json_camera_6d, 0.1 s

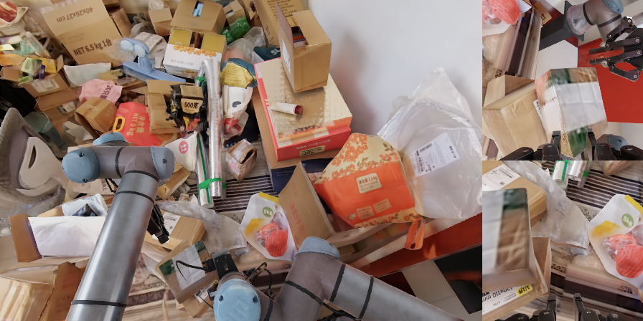R -25 342 662, -6 34 94, 92 -34 18, 20. L -227 222 674, 41 90 17, 20 9 -98, 29. Camera 1095, -2 -57 -82
{"right": {"position": [-0.025, 0.342, 0.662], "rotation": [-0.381, -0.877, 0.291, 0.922, -0.341, 0.182], "gripper": 0.020}, "left": {"position": [-0.227, 0.222, 0.674], "rotation": [0.888, -0.437, 0.144, 0.202, 0.090, -0.975], "gripper": 0.029}}

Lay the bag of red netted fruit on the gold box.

{"right": {"position": [0.039, 0.343, 0.743], "rotation": [-0.179, -0.925, 0.335, 0.984, -0.164, 0.071], "gripper": 0.059}, "left": {"position": [-0.239, 0.214, 0.663], "rotation": [0.888, -0.437, 0.143, 0.203, 0.092, -0.975], "gripper": 0.068}}
